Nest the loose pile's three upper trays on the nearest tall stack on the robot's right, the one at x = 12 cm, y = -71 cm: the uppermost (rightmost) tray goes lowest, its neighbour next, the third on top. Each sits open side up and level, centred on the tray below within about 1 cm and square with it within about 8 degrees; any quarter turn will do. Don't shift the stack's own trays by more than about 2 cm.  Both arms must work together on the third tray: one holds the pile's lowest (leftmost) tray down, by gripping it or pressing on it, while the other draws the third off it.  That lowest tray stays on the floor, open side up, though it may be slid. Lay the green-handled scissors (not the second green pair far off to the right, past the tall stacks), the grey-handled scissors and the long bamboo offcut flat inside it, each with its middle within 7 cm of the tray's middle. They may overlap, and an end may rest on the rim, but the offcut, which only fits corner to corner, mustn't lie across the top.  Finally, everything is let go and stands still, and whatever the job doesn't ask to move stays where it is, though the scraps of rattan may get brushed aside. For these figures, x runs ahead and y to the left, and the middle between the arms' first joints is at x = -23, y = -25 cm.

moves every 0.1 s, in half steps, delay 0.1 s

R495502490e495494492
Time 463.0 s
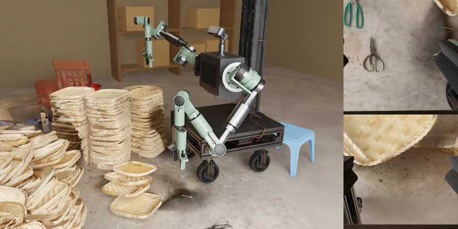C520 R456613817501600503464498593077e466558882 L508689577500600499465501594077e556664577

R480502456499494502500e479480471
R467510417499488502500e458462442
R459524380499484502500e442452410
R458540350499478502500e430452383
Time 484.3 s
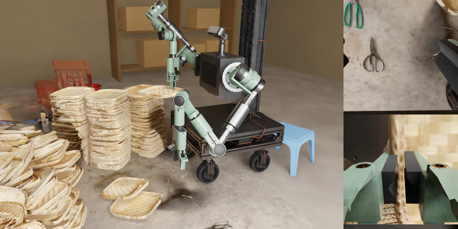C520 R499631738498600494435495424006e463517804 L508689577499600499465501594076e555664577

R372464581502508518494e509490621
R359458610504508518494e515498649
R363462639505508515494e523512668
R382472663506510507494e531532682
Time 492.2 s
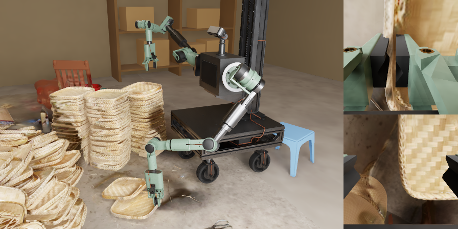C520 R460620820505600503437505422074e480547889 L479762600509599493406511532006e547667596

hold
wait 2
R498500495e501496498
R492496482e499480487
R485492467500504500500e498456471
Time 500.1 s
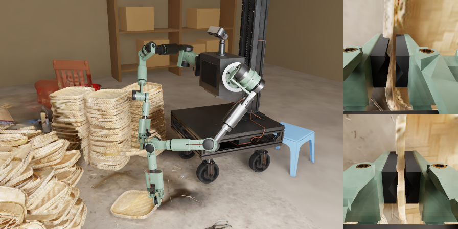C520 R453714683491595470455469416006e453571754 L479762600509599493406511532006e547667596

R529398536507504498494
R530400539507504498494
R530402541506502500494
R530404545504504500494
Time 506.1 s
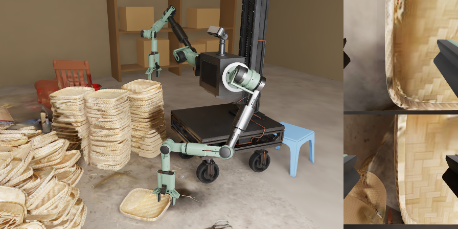C520 R464632817497599512439508421074e486526876 L492759602501600500406501533075e567674589

R499440497 L501440498
R499458497 L500460500
R502450501 L500450500
R502436501 L500436500
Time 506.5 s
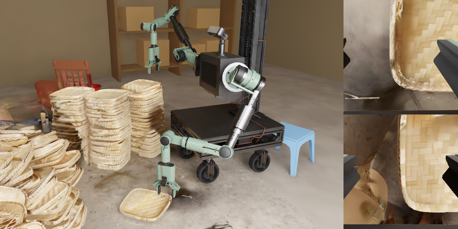C520 R464621816497599512439507421074e490524878 L492747602501600500406501533075e566673587

R500460500 L498462499
R500490500 L498492499
L500500500
hold
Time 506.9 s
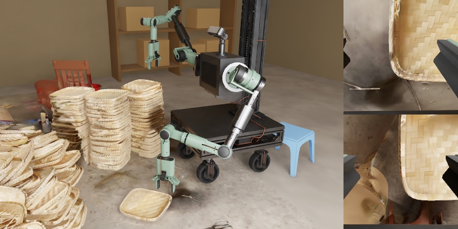C520 R463615816496599511439507421074e492524878 L491742601500600500406500533075e566672585

hold
L512506490499506502500e518500485
L546522464499522502500e554500458
L584540440500536500500e591492433
L605544435500542500500e608482421
L604534445499540497500e599476430
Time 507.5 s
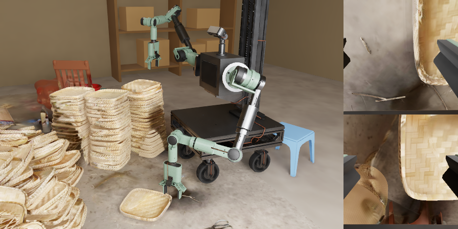C520 R463615816496599511439507421074e492524878 L506748591498600500416499555075e579671575

L575522466500526496500e563480455
L531508486501510498500e526490482
L508502496
hold
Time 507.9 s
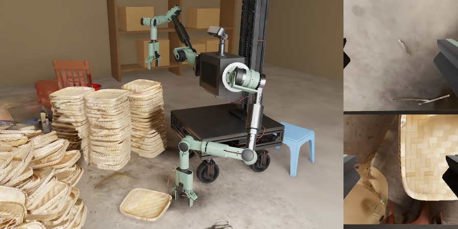C520 R463615816496599511439507421074e492524878 L515751586500600500423500564075e590668567

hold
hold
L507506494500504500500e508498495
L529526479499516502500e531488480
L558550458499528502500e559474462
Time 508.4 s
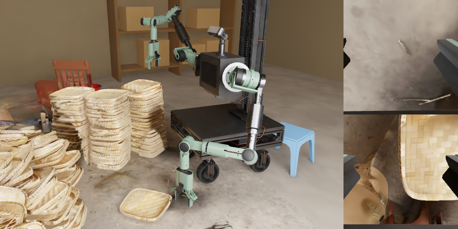C520 R463615816496599511439507421074e492524878 L517753585499600500427499569075e594666565

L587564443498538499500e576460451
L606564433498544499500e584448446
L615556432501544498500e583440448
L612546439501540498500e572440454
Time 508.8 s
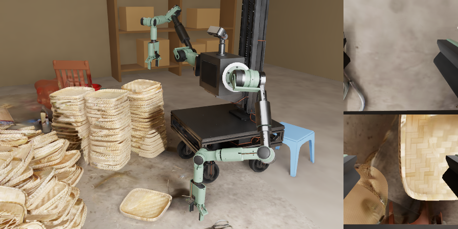C520 R463615816496599511439507421074e492524878 L534765574498600500450499586075e607659556

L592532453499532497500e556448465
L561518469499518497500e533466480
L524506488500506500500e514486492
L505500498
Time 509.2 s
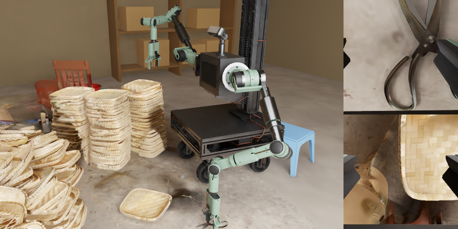C520 R463615816496599511439507421074e492524878 L551771565500600500468500595075e617650550

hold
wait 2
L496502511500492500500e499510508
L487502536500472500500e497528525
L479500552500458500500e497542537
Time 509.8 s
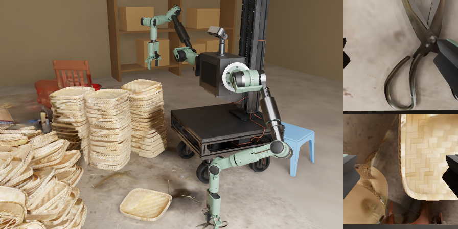C520 R463615816496599511439507421074e492524878 L551771568500600499458501591075e618651551

L482500542500466500500e496534533
L490500520502486501500e499514515
L498500506
hold
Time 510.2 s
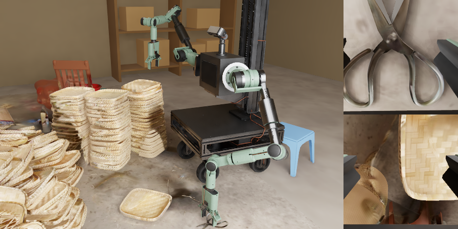C520 R463615816496599511439507421074e492524878 L548771574500600501445499584075e617656556

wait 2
L500502500500500500489
L499504497500500500489
L498504499500500500492
L498504499
